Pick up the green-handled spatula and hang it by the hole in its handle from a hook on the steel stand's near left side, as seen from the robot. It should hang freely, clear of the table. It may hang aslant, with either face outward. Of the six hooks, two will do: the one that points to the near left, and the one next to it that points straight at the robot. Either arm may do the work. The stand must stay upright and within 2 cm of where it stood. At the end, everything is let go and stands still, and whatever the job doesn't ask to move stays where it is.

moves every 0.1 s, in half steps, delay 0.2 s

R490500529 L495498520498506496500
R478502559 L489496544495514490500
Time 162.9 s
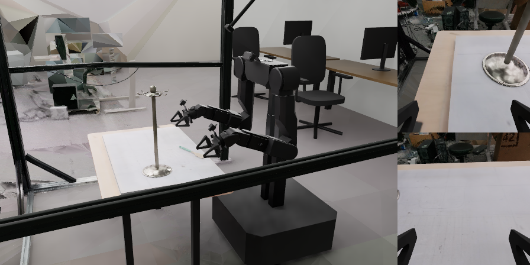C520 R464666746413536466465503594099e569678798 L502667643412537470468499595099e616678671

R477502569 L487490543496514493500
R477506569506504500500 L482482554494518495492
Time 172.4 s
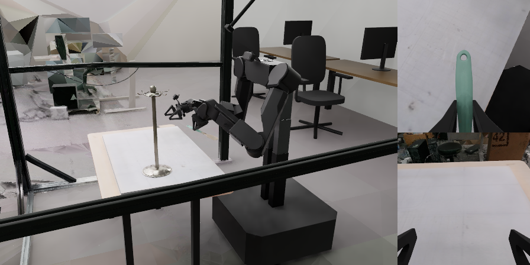C520 R452667779413536466465504594099e564670822 L496659703459584537566500575016e566651634

L494384410506490520490e522412411
L492386400501492520490
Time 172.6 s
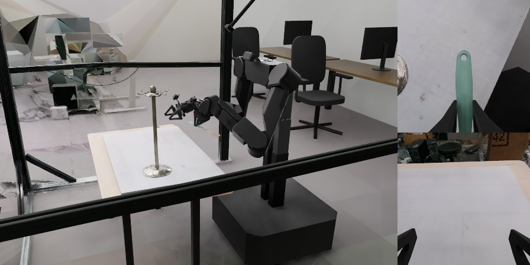C520 R452667779413536466465504594099e564670822 L497650697456581540565498576016e569646627

L494392410506492520490
L488392410508490521490e540422436
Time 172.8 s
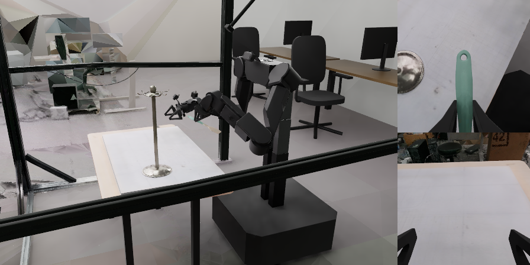C520 R452667779413536466465504594099e564670822 L497641687452578539563500578016e572639619

L487390406508488521490e543408433
L481392395504486520490
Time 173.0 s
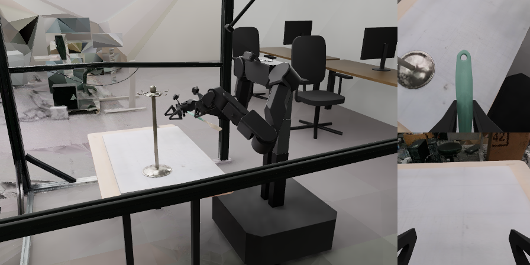C520 R452667779413536466465504594099e564670822 L497633680448575541561499579016e576633614

L477400405508488518490
L464400404512486519490
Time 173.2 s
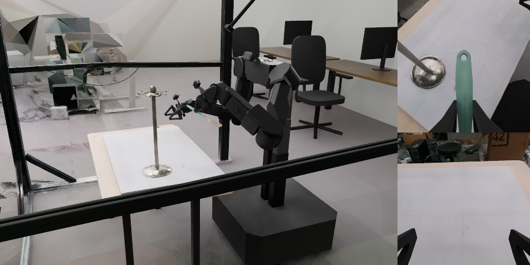C520 R452667779413536466465504594099e564670822 L497623671442571541559501581016e580625608

L458394398514484524490e526440472
L447400399516480526490e516452480
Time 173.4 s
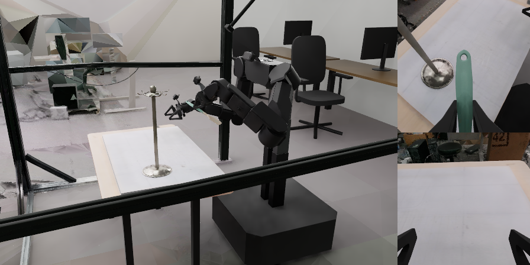C520 R452667779413536466465504594099e564670822 L495617663439567542557501582016e583621605

L440414397515476525490
L445446438515484519490
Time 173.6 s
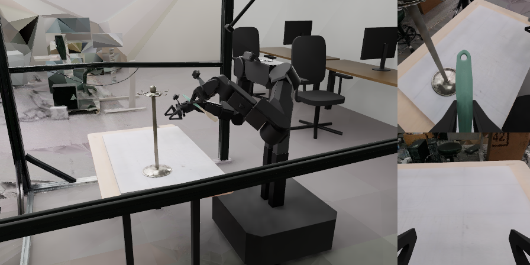C520 R452667779413536466465504594099e564670822 L491607655432560542553501585016e586617603

L458468469509490514490
L466472496508498512490
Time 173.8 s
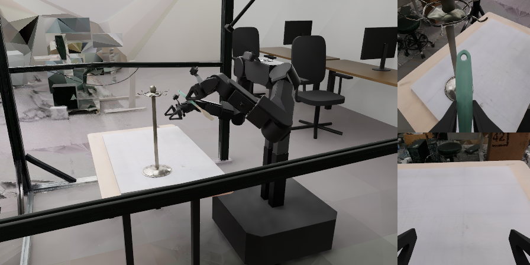C520 R452667779413536466465504594099e564670822 L486603646425554539547501588016e587615602

L470472502506500511490
L477474498506498508490
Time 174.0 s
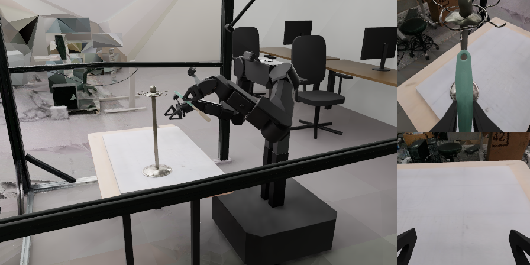C520 R452667779413536466465504594099e564670822 L483602643423551538544500590016e586615602

L482476502504498507490
L483478506502500507490
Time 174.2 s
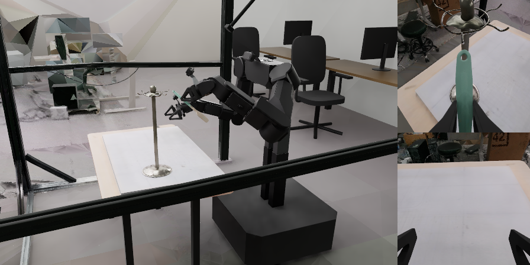C520 R452667779413536466465504594099e564670822 L482603643422550539544499590016e585616603

L482482511502502507490
L481486509502500507490
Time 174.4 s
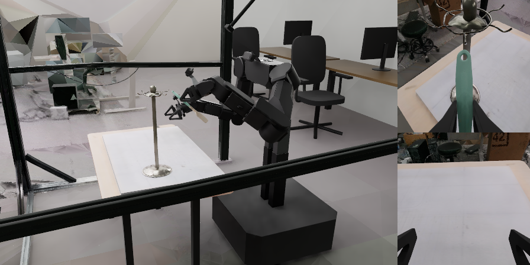C520 R452667779413536466465504594099e564670822 L481603642422550538544499590016e584616603

L485482508502500507490
L489482509503502506490
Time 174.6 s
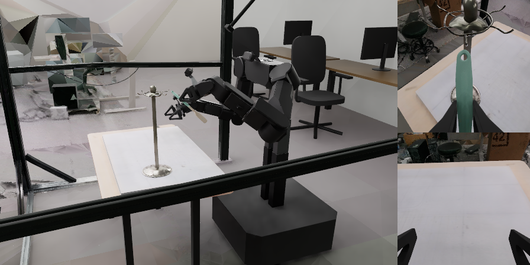C520 R452667779413536466465504594099e564670822 L480603642421549538543500590016e584617603

L490480507503502506490
L490480507503502506490
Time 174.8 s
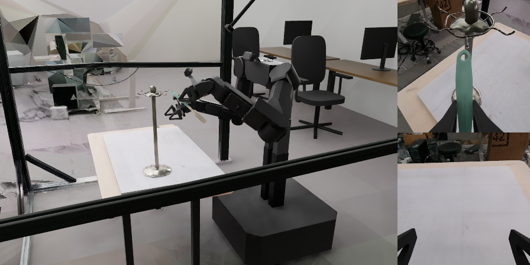C520 R452667779413536466465504594099e564670822 L479603643421548538543500590016e583617603

L490480507503502506490
L492480509503502506490
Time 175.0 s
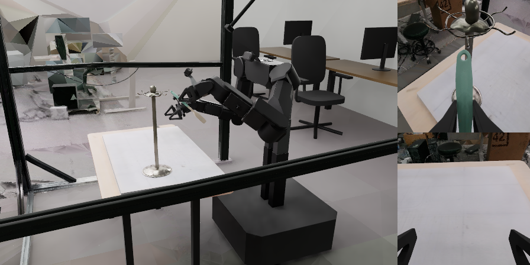C520 R452667779413536466465504594099e564670822 L479603642421548538543500590016e583617603

L493482507
L496484502
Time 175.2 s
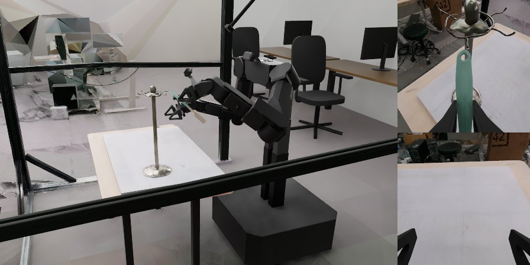C520 R452667779413536466465504594099e564670822 L479603643421548538543500590016e583617603

L497492500
hold
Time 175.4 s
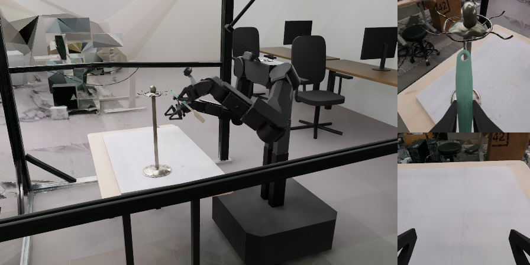C520 R452667779413536466465504594099e564670822 L478602643421547539544500590016e582617604

hold
hold
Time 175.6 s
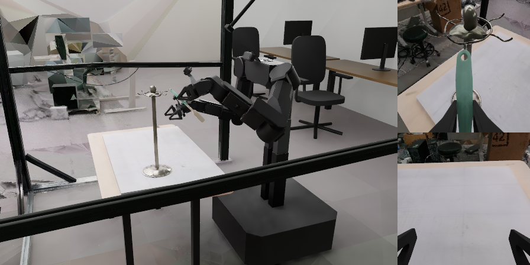C520 R452667779413536466465504594099e564670822 L478601643420547539544500590016e582617604

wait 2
L495504506
L490506510
L489508512
L490508507
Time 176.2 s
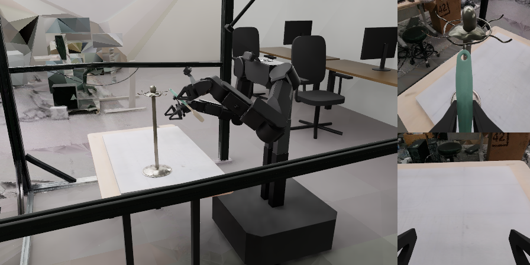C520 R452667779413536466465504594099e564670822 L478601644420546539544500590016e581617604

L490514505
L490514505
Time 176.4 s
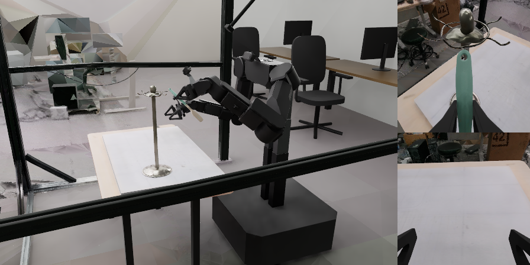C520 R452667779413536466465504594099e564670822 L477601645420545540545500589016e580618605

L494512503
L496512502
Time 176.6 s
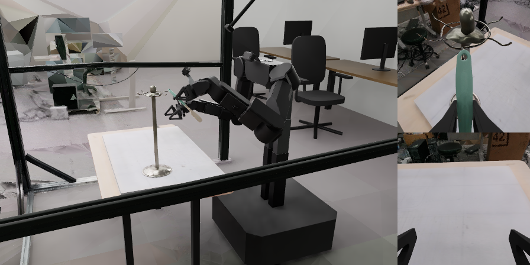C520 R452667779413536466465504594099e564670822 L476602646420545540545500590016e579618605

L494512500
L496512502
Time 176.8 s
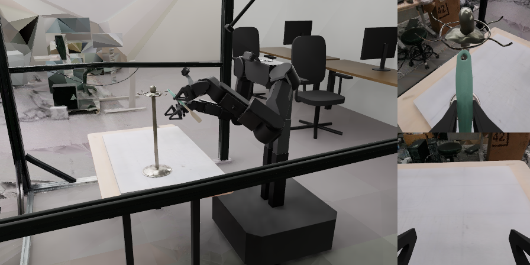C520 R452667779413536466465504594099e564670822 L475602646420545540545500589016e579618605

L499510501
L500508500
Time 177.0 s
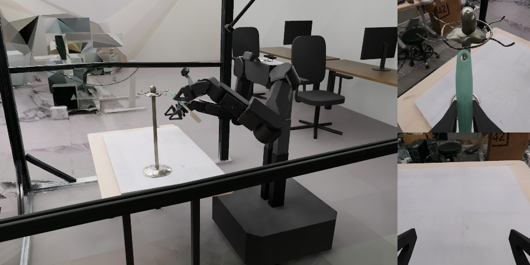C520 R452667779413536466465504594099e564670822 L475603646420545540544500590016e579618605

L500508500
L500508500
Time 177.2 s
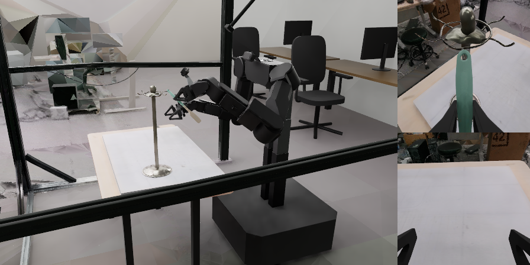C520 R452667779413536466465504594099e564670822 L475603646420545540544500590016e579618605

L500504500
hold
hold
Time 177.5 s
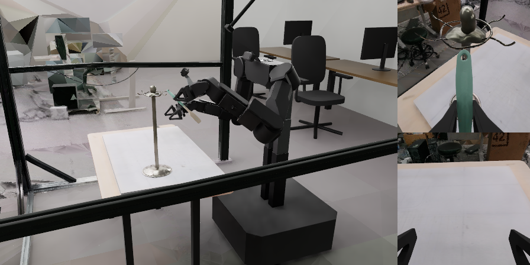C520 R452667779413536466465504594099e564670822 L475603646420546539544500590016e579618605

hold
L500504500
L503508500
L501508501
L499510501
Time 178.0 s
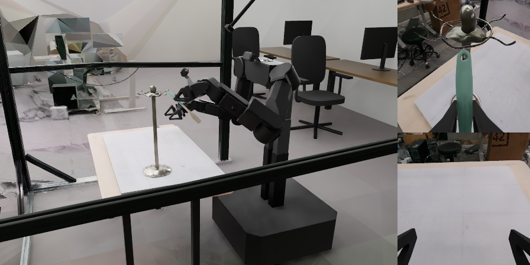C520 R452667779413536466465504594099e564670822 L474603646420546539544500590016e579618605

L497508503
L497508503
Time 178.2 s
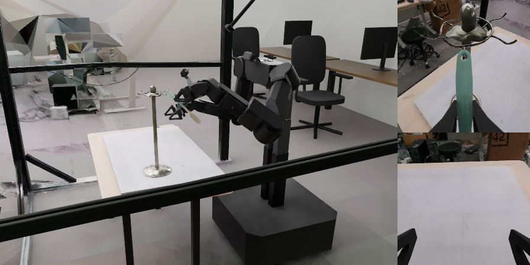C520 R452667779413536466465504594099e564670822 L474604646420546539544500590016e579618605

L496508504
L493510504
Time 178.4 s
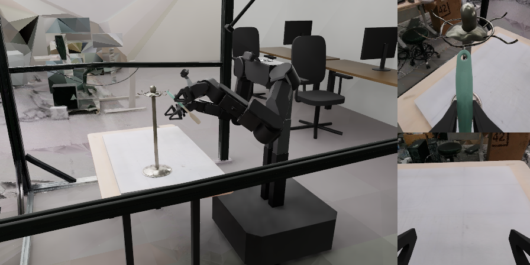C520 R452667779413536466465504594099e564670822 L474604646420546539544501590016e579619605

L493510504
L496510504
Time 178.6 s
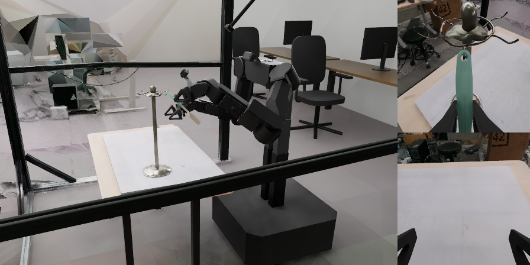C520 R452667779413536466465504594099e564670822 L474605646420546539544501590016e578619605

L496510504
L496510504
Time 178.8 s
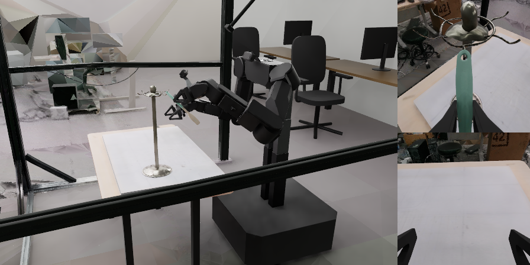C520 R452667779413536466465504594099e564670822 L473605646420546539544501590016e578619606

L496510504
L494510503
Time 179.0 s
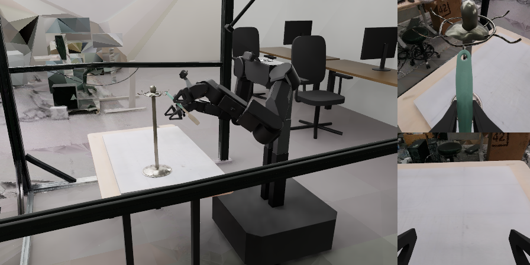C520 R452667779413536466465504594099e564670822 L473605647420546539544501590016e578619606

L496510504
L496508504
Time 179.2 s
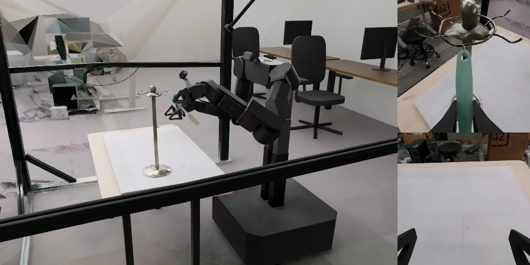C520 R452667779413536466465504594099e564670822 L473606647420546539544501590016e578619606

L496508504
L494510503
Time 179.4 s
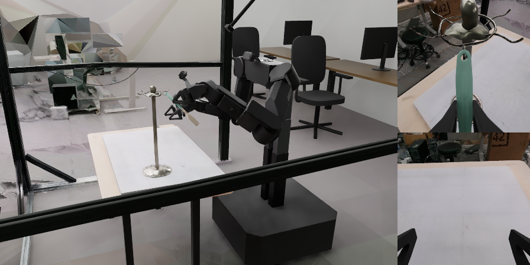C520 R452667779413536466465504594099e564670822 L472606647420546539544501590016e577619606

L493512504
L493514504
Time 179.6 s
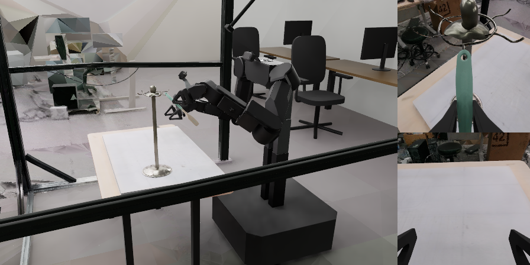C520 R452667779413536466465504594099e564670822 L472607647420546539544501590016e577620606

L500500500500500500490
L500500500
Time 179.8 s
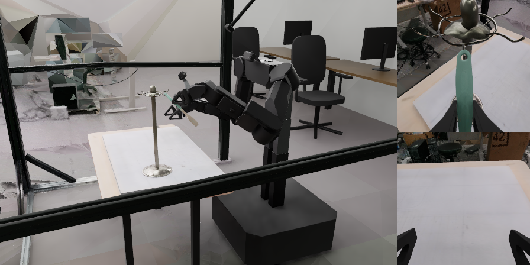C520 R452667779413536466465504594099e564670822 L471607647420545539544501590016e577620606

hold
hold
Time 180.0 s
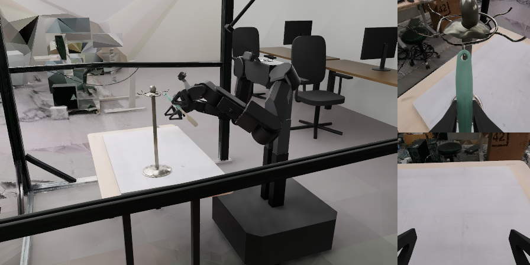C520 R452667779413536466465504594099e564670822 L471607647420545539544501590016e577620607

L494506503508500512490
L489512506515502525490
L490524507519502529490
L486518503521498530490
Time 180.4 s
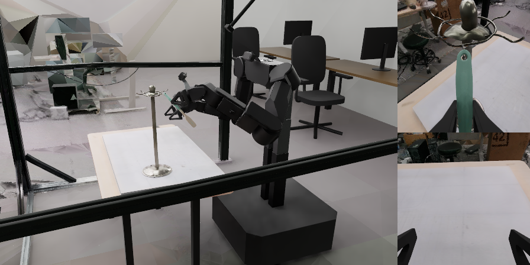C520 R452667779413536466465504594099e564670822 L470608648417539540544502590016e578622607

L486516506521500530490
L486514506520500532490
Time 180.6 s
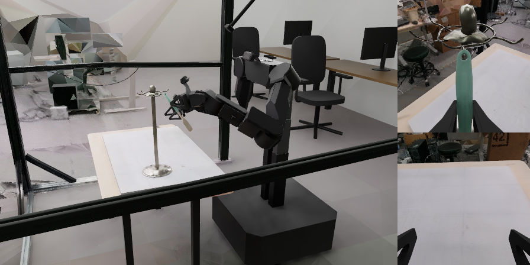C520 R452667779413536466465504594099e564670822 L469609649413526543544502590016e580627609

L485514502521498530490
L485512502519500529490
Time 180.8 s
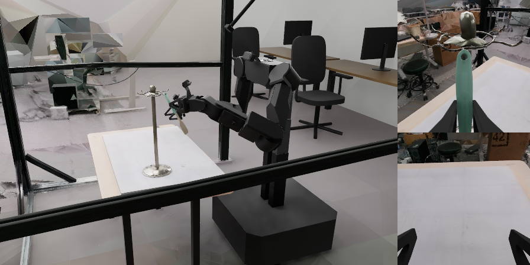C520 R452667779413536466465504594099e564670822 L468611650411512544545501589016e581632611

L483508503518500528490
L485508502516498523490
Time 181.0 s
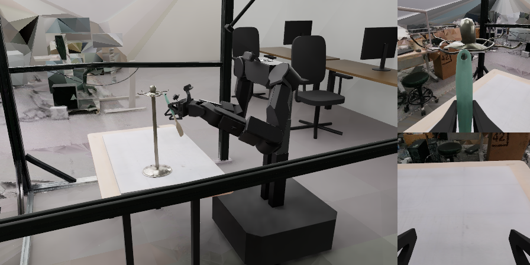C520 R452667779413536466465504594099e564670822 L466611651411498545545501590016e581636613

L487506499515498519490
L487506499512500519490
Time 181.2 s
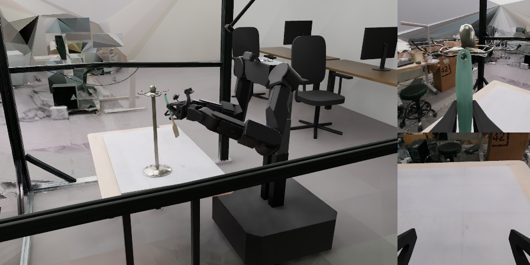C520 R452667779413536466465504594099e564670822 L465612652411486544545501589016e580640616

L487504499512498522490
L486504500515498519490
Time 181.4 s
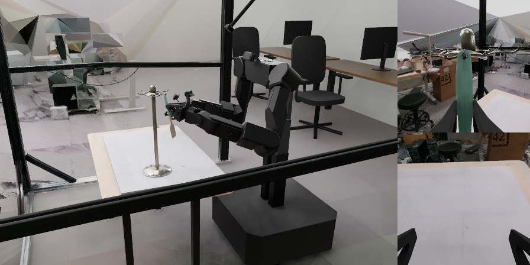C520 R452667779413536466465504594099e564670822 L464612652413478544545501589016e579642618

L493504499510500510490
L496502496
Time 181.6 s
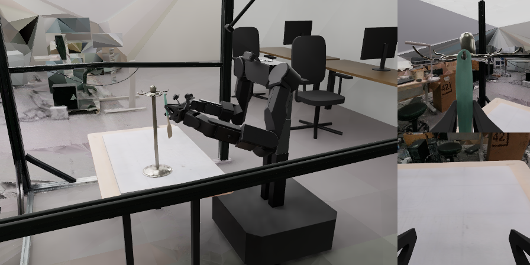C520 R452667779413536466465504594099e564670822 L462612652415469542544501590016e578644620

L500502492
L498502493
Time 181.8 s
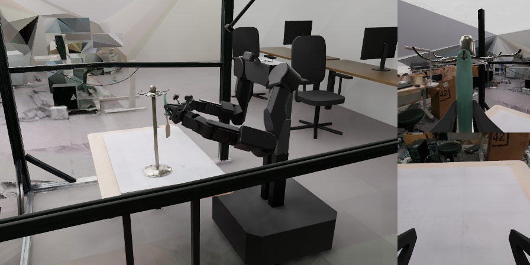C520 R452667779413536466465504594099e564670822 L462612653416465542545500589016e577645622

L498502493
L498502493
L500500494
L498500496
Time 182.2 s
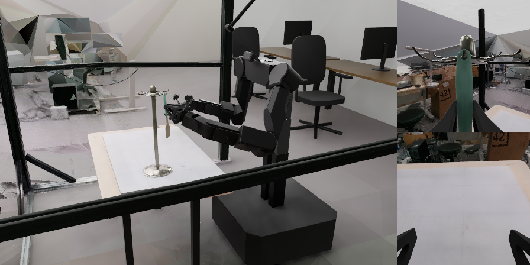C520 R452667779413536466465504594099e564670822 L462612653416465542545500589016e577645622

hold
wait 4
L500500500500500500520
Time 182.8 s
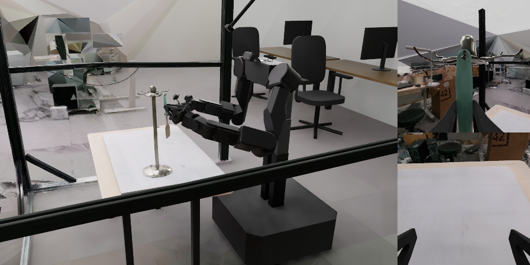C520 R452667779413536466465504594099e564670822 L462612652416465542544500590016e577645622

L500500500500500500520
L500500500500500500517
